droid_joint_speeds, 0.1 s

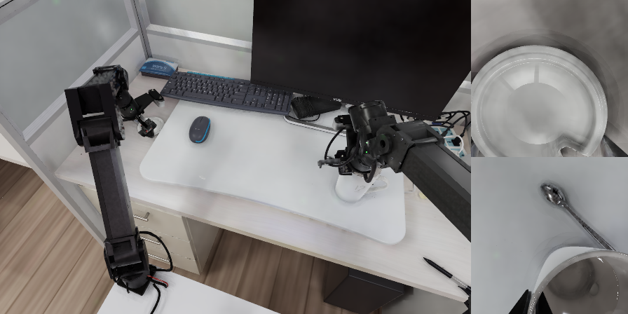R joints 33 97 87 -52 6 7, 362 -94 167, 42 16 -89, 41 -91 3, 7. L joints 35 131 109 -57 13 60, 423 535 14, 21 -11 -97, -46 -89 0, 87. Camera -125 8 754, 57 21 -79, 34 -94 0

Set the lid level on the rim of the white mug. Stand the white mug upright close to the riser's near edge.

[-0.01, -0.07, -0.03, 0.02, 0.02, 0.05, 1.00, -0.04, 0.06, 0.11, -0.05, -0.02, -0.03, 0.05]
